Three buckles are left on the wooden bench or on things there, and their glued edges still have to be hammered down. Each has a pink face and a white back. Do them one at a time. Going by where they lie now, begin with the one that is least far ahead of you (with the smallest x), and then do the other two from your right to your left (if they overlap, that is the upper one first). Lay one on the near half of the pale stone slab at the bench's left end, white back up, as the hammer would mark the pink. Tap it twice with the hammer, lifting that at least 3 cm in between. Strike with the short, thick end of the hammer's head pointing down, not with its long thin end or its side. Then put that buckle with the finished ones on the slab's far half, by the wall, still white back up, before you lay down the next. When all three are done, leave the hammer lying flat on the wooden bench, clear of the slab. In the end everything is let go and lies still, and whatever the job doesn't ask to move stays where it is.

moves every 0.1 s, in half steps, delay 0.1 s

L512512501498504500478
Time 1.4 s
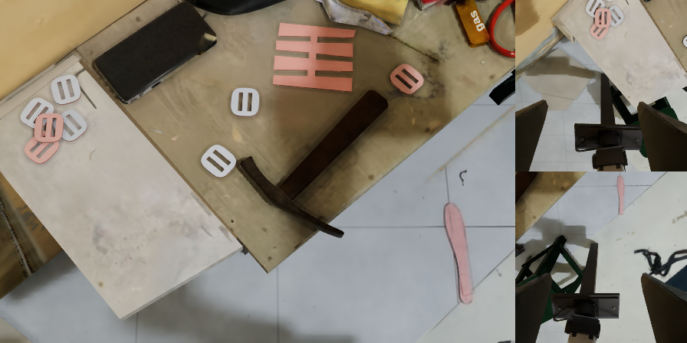C571 R580647324500590544600501499087 L422647325500589546600501500087

L524524501498508500478
L554550505496518502487
L576564504498526504500
L596582501496534504500
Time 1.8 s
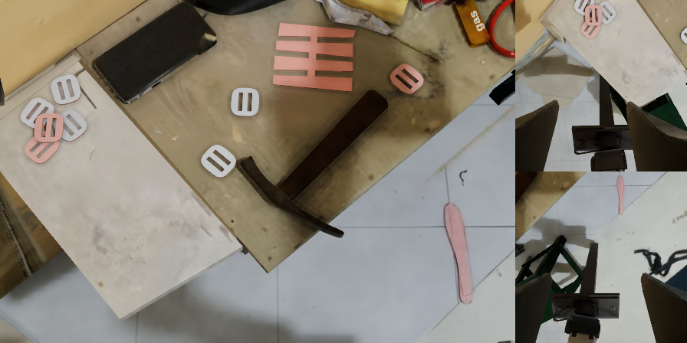C571 R580647324500590544600501499087 L428654326504590543600500492065

L602594498494536504500
L602598498492536504500
L600596501492534504500
L596594503492534504500
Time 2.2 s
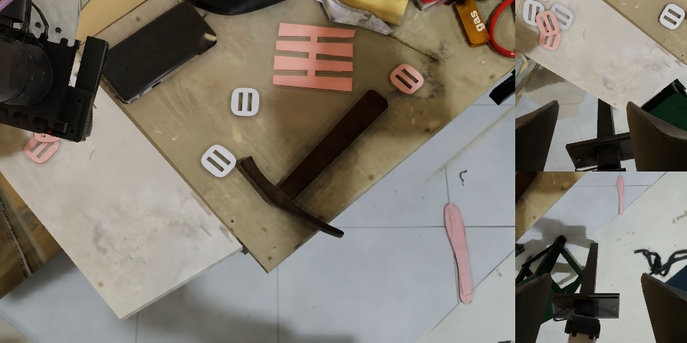C571 R580647324500590544600501499087 L449673326513592537594500467065

L596600505490534507500
L602610504488536507500
L606614504488536507500
L600606503490536507500
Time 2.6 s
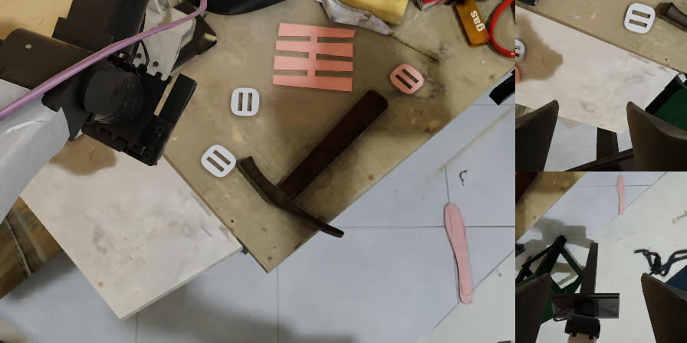C571 R580647324500590544600501499087 L467691328518594530585500447065

L592600501490534507500
L566574500492526504500
L546554501494522502500
L524526503498514502500
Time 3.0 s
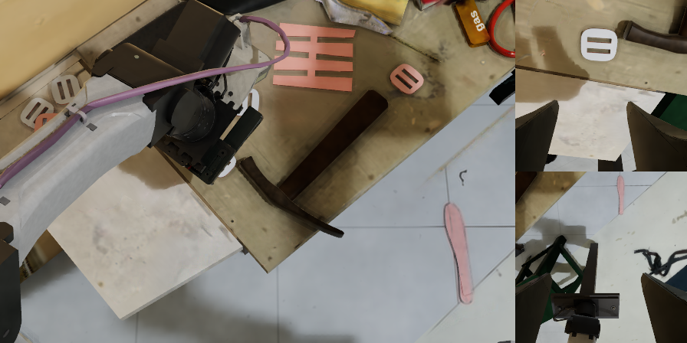C571 R580647324500590544600501499087 L479704327519596522577500436065

L514512503500510500500
L510502503502506500500
L508500506
L508500506
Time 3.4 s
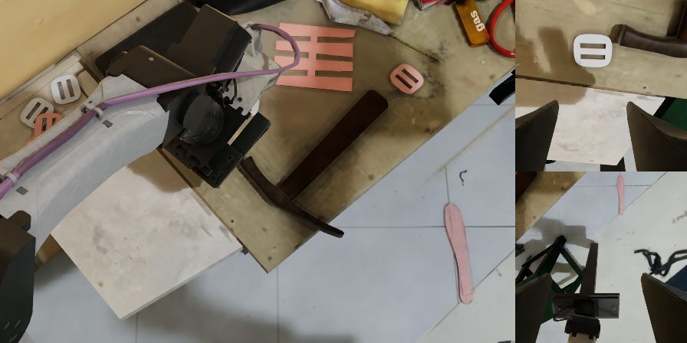C571 R580647324500590544600501499087 L480706327519596521575500434065

L506500506
L506500506
L504500504
L504498504
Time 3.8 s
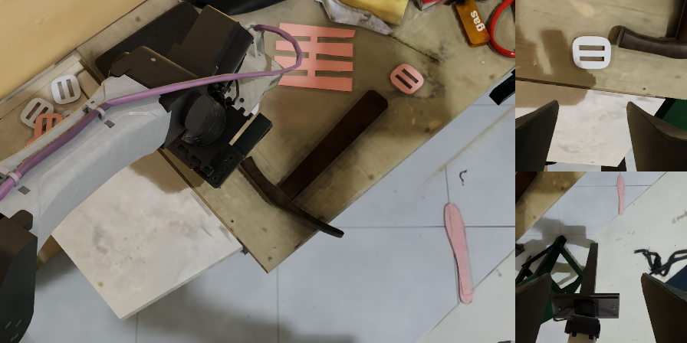C571 R580647324500590544600501499087 L481706327519596521574500433065

L502498504
L502496504
L502498504
L502498502
L502496502
L502496502
L502496502
L502496502
L504514508
L509532514500498498500
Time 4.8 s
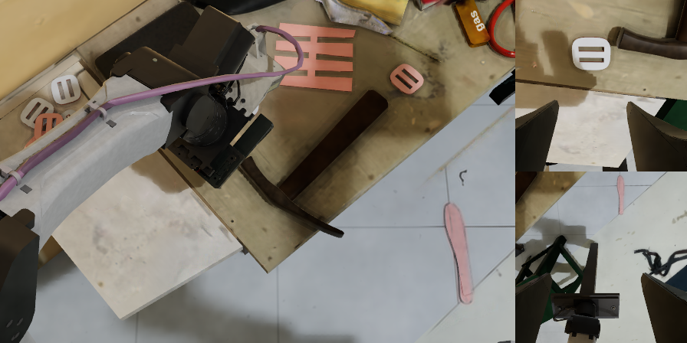C571 R580647324500590544600501499087 L481707328519596522574501433065

L509550514
L506560508496496500500
L502558502494496502500
L498558492492496502500
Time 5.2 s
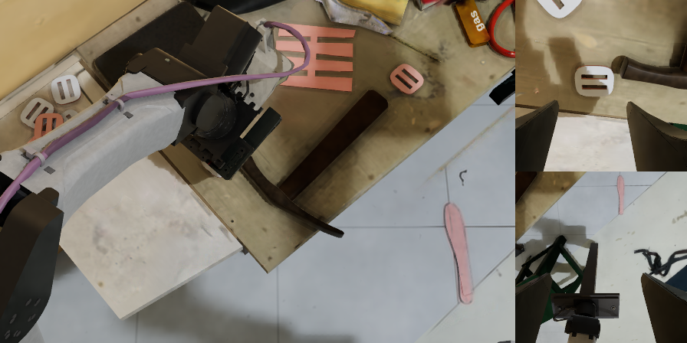C571 R580647324500590544600501499087 L485713334521594525574501433065

L493552486490496505500
L491544484490496505500
L489538483492496504500
L491532484492498502500
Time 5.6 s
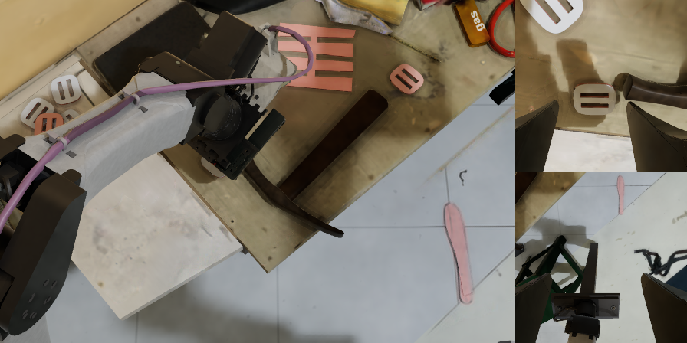C571 R580647324500590544600501499087 L486717335521595524574501433065

L489528483492498502500
L489524483492498502500
L489522483494498502500
L489520483494498502500
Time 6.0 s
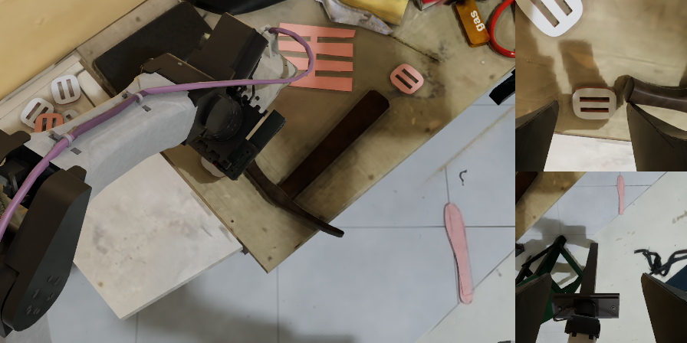C571 R580647324500590544600501499087 L486718335521595524574501433065

L489520481492498502500
L489520481492498502500
L491516484494498502500
L493512488
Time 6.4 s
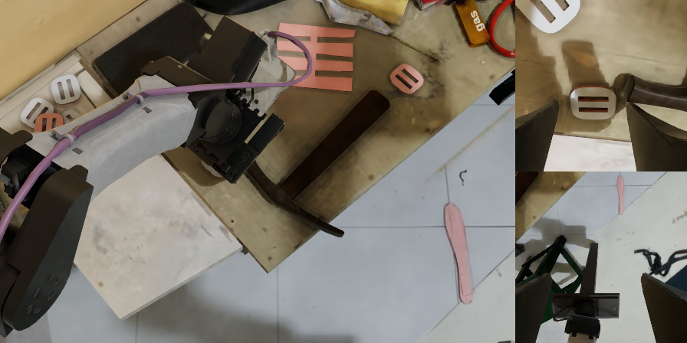C571 R580647324500590544600501499087 L485720333520595522574500433065

L496506494
L498504496
L498504496
L498504496
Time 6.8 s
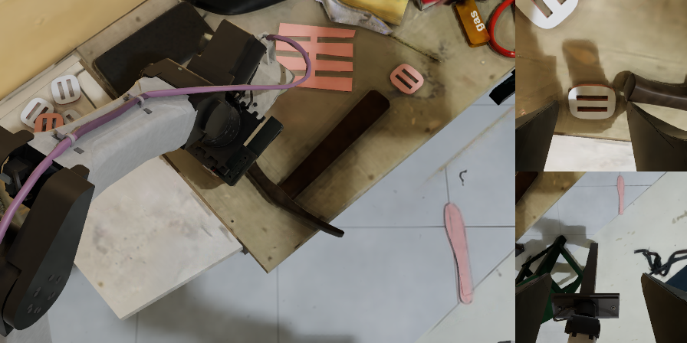C571 R580647324500590544600501499087 L485720333520595522575500433065

L498504496
L498504496
L498504496
L498504496
L498504494
L498504494
L498504496
L500502498
L500500502
L500500502498500500467
L502500502498500500467
L502500500498500500481
L502500500498500502492
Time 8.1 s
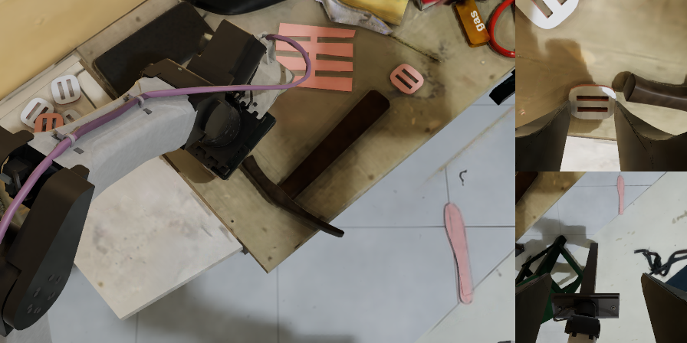C571 R580647324500590544600501499087 L485720333520595522575500434041

L502500500498500502492
L502500502498500500492
R488510501500488500473 L500490502
R474522503500474500473 L500480502
R444544505502442500485 L487462489498504500490
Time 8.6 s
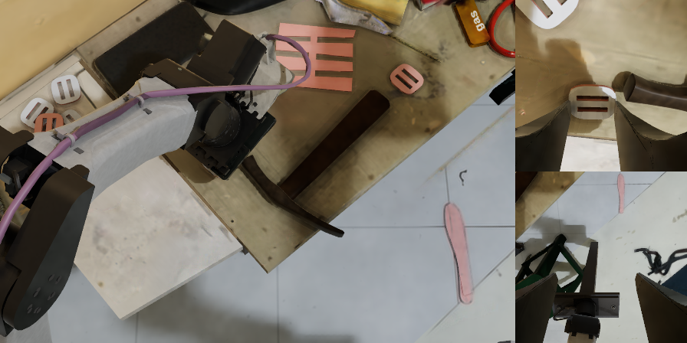C571 R580649324499590543600501500068 L485720333520596522575500434041

R416554507506416502500 L477444479
R394566502506392502500 L448442457506510498490
R384572502508378504500 L423444444512516495490
R382574504508374506500 L400458427510520495490
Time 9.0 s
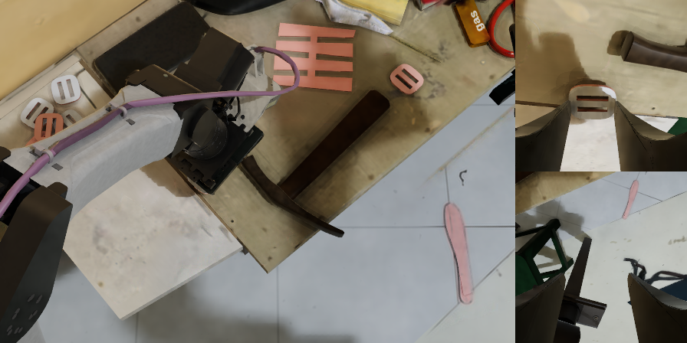C571 R566663325479591535589502546060 L476716323518597517574498432041

R384572504510376505500 L393470420510524495490
R386572508510376507500 L412488435508524498490
R388580508506376506500 L435498451508522498490
R388584510504378508500 L467512480508518498490
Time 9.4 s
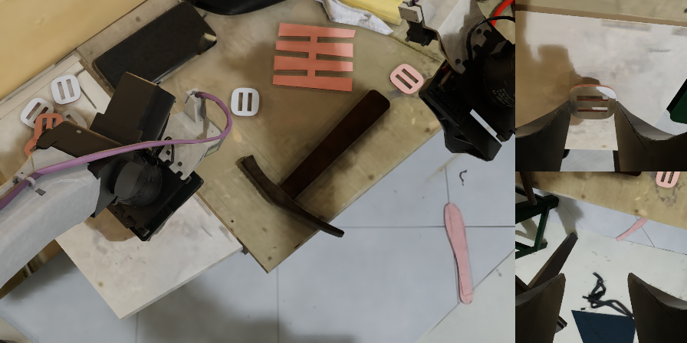C571 R548676325461591516545504589060 L460716309520597516569498427041

R388582510507378510500 L486516497508514498490
R386584510507374510500 L499506510508510498490
R382586510509372512500 L501500510506506498490
R385580514509374514500 L499496510504504498490
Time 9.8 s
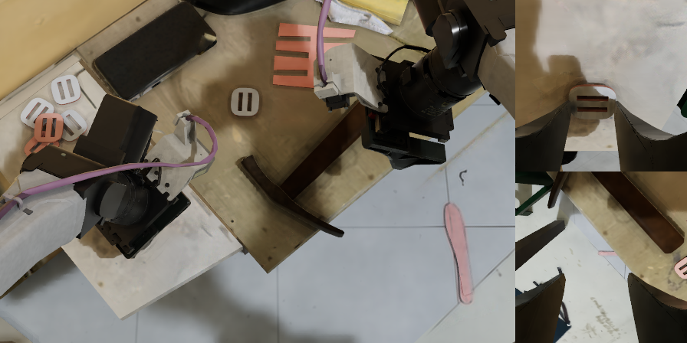C571 R534690325459591490493508599060 L458719308522596517566498425041

R389566522511380517500 L498494508
R411542521513404517500 L498492508
R429528520511426517500 L498492508
R457506516511454513500 L498492508
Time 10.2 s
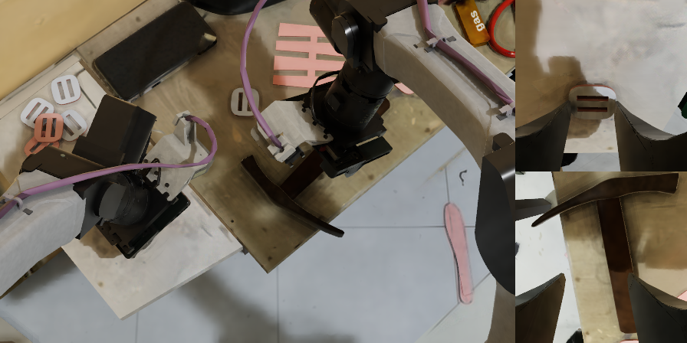C571 R518705326469589466437507578060 L458720308522596517565498424041

R473496516509474512500 L498492508
R483490511506486508500 L500492508
R484490509504490506500 L500492508
R486492509504494506500 L502492508
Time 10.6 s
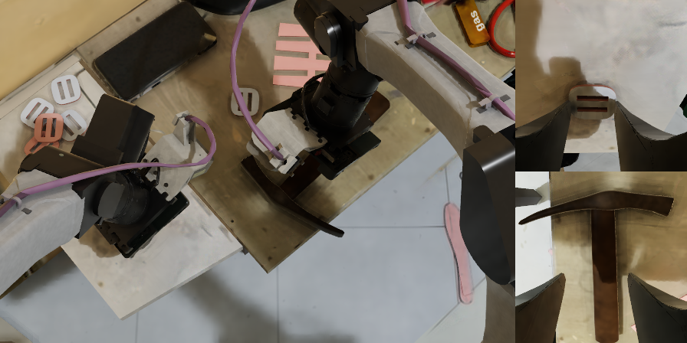C571 R516705327469589466430504572060 L458720308523596517565498424041

R486492507502494506500 L502492506
R488494505502496504500 L502492506
R492496502 L502492508
R494498498 L502492508
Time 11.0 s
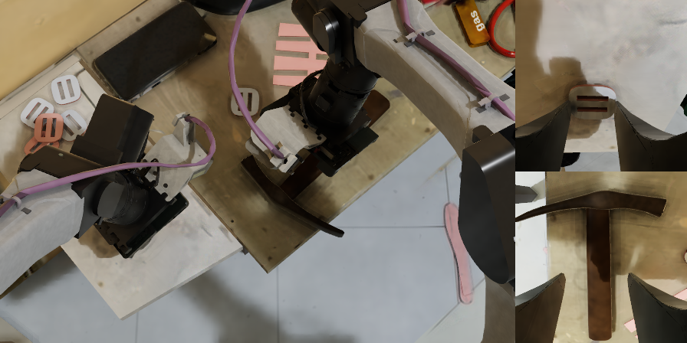C571 R515704328469589466429502570060 L458720308522596517564498424041

L504492508
L504492508
L502494506
L502496504
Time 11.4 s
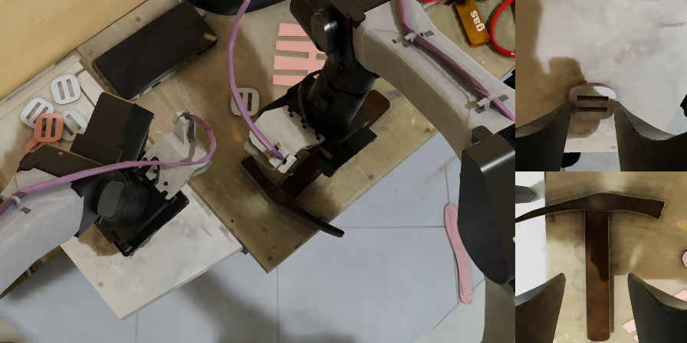C571 R515704328469589466428501570060 L458719309523596518564499423041

hold
hold
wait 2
R502518502 L500500500500500500518
R504534502 L500500500500500500518
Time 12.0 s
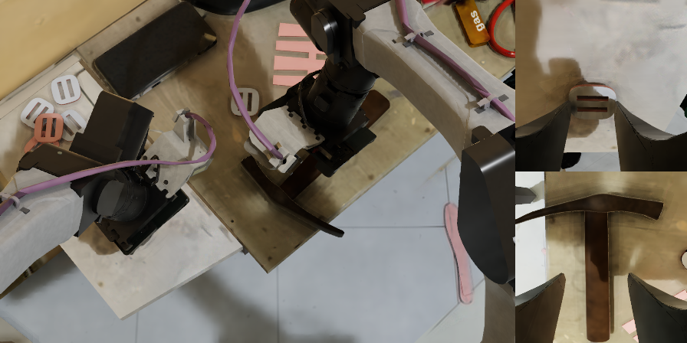C571 R514704328468589466428501570060 L458719309523596518564499423044

R506550500 L500500500500500500514
R512562491
R513564487494498496500 L500486500
R513558487494498496500 L500470500
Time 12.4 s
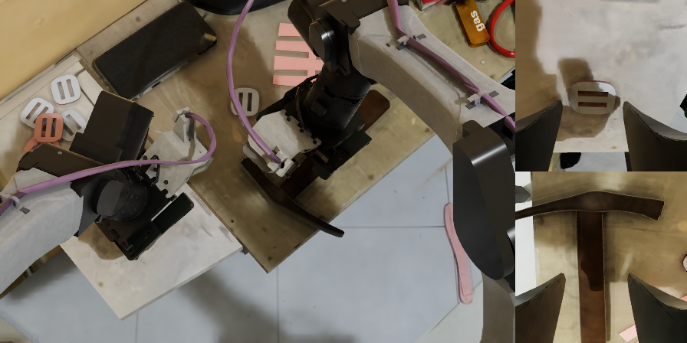C571 R514711329468589467428500570060 L458718308523596517564498423058

R513546489 L498462506
R513538489 L499460510504498500500
R513530489 L476448531502490502500
R513528489 L455434553498480502500
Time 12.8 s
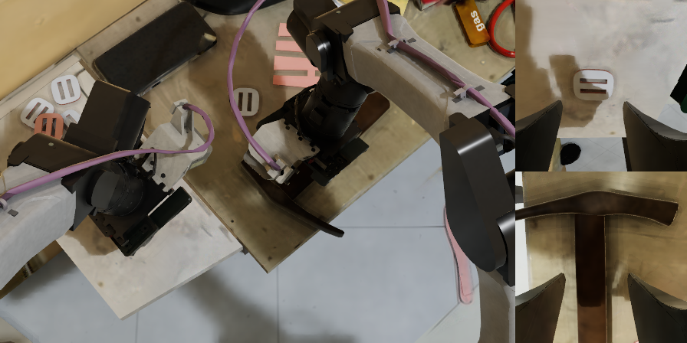C571 R514715329468589466428500569060 L457711309522596517566498425058

R513524489 L429424588500470504500
R513520489 L414430605496466506500
R513516489 L425454586494472506500
R511516489 L443472563496482506500
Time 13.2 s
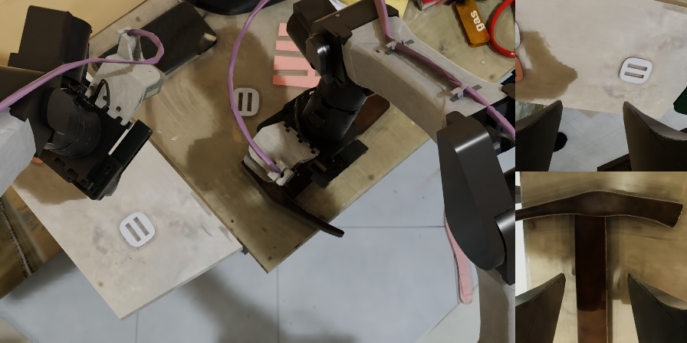C571 R514716329468589466428501569060 L446698323518596520578498438058

R511516489 L469494528496492504500
R510512493 L483506513496498504500
R508506498 L490512501494500504500
R504504500 L492514500494500504500
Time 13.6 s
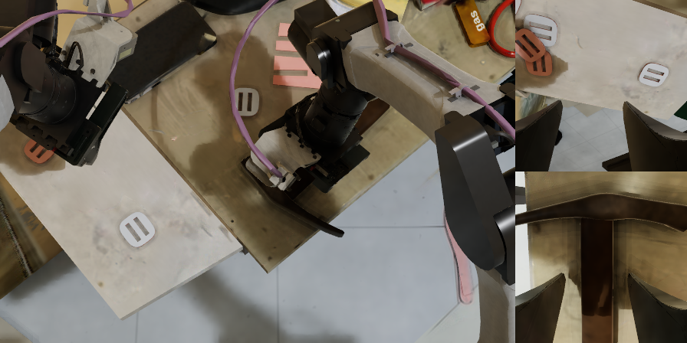C571 R515718327469588465427502569060 L442694328516596521582499443058

L492514500496500504500
L492514502
L492510500
L494508500
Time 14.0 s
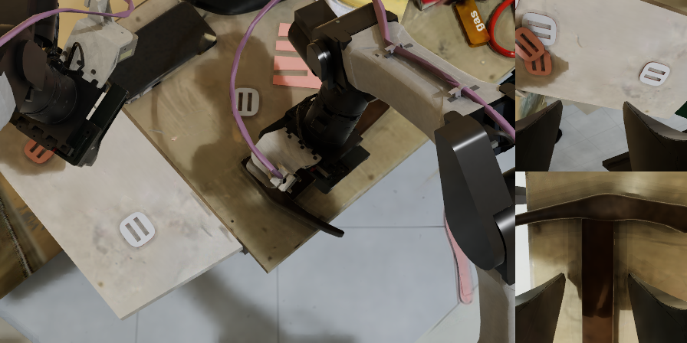C571 R515718327469588464427502569060 L442695328515597520582499443058

L496504500
hold
hold
hold
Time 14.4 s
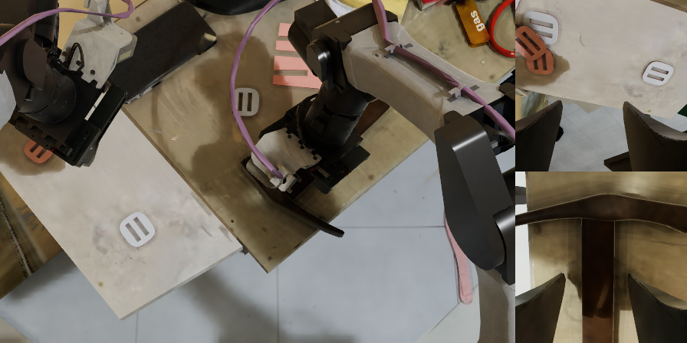C571 R515718327469588464427502568060 L441695329515597520582499443058

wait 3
R500500500500500500460
R500500500500500500460
R500500500500500500460
R502500500500502500472
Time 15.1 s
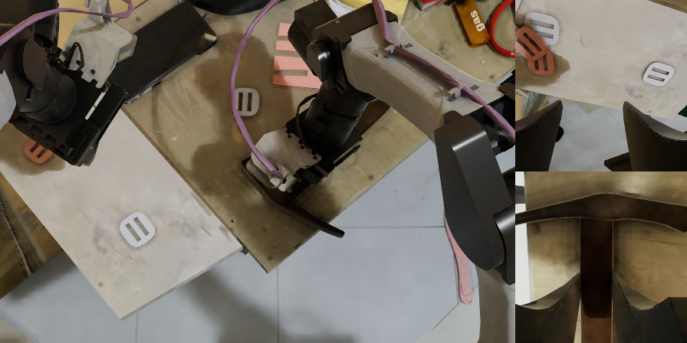C571 R515718327469588465427502568028 L441695329515597520582499443058

R502500500500502500473
R502500498500502500473
R502486498
R502474498
R496448500500506500490
R492422502502512502490
R472414506504534506490
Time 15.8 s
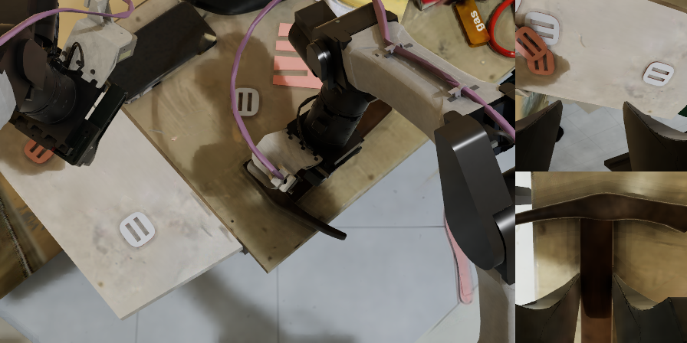C571 R516718325471588462428506569028 L441695329515597520582499443058

R447410517513556513490
R428406508509578520490
R421410480497588524490
R415416453478592529490
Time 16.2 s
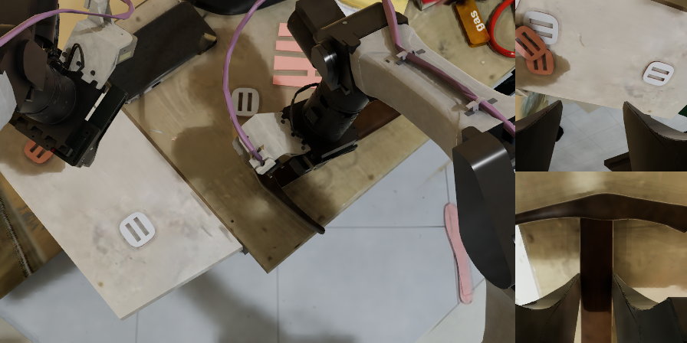C571 R512713329461589476448500585028 L441696328515597520582499443058

R415418443468594534490
R412408437458590540490
R412398431450588545490
R406398429443580551490
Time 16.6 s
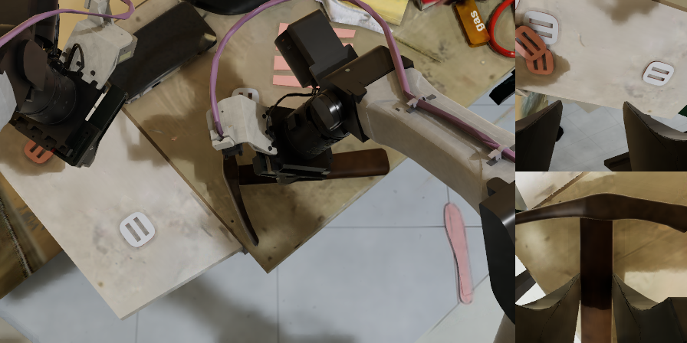C571 R500707322440580492496507600028 L441696328515597520582499443058

R402402429435572554490
R395422440425562556490
R387440448419554556490
R389448446411542555490
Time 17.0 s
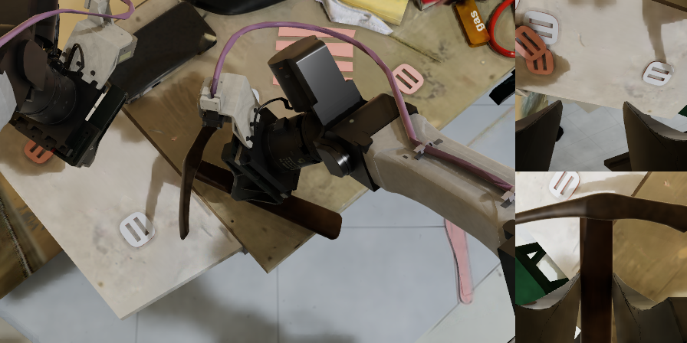C571 R485702318420559502526532591028 L441696328515597520582499443058

R396462436403532551490
R413468419392520546490
R427464410390510542490
R445450403390500538490
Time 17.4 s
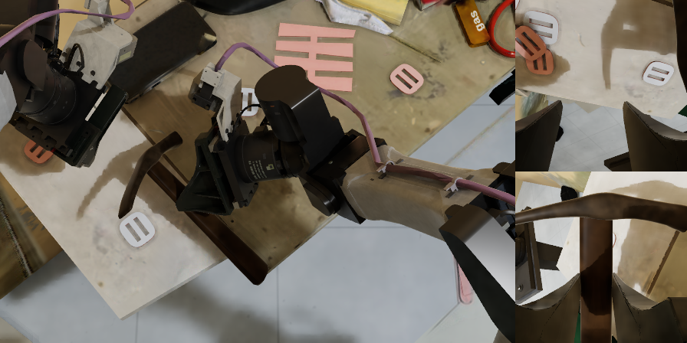C571 R470702311406535499525570566028 L441696328515597520582499443058

R458444398392492534490
R477446411407486525490
R486452427423484514490
R491456452448486509490
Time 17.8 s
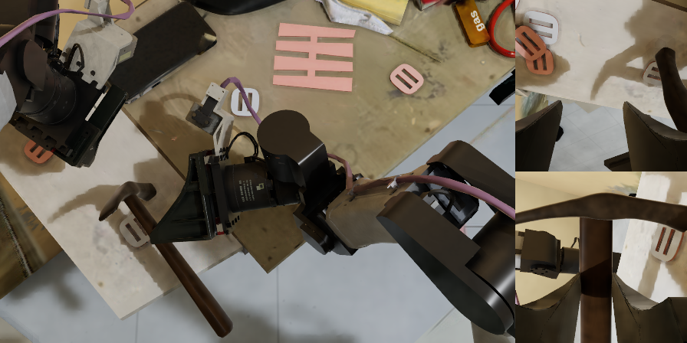C571 R466700300402516487512594531028 L441696328515597520582499443058

R490456472470490508490
R491460482484492507490
R491462486492492506490
R491464488496492508490
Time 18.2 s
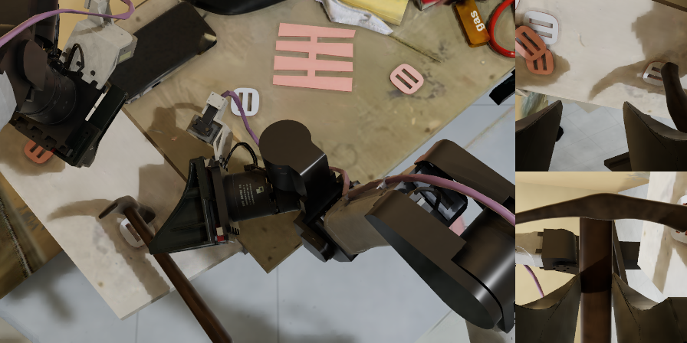C571 R465699298402515485512598518028 L441696328515597520582499443058

R491464488498492508490
R491466490500492508490
R492470494502494508490
R492472502504498508490
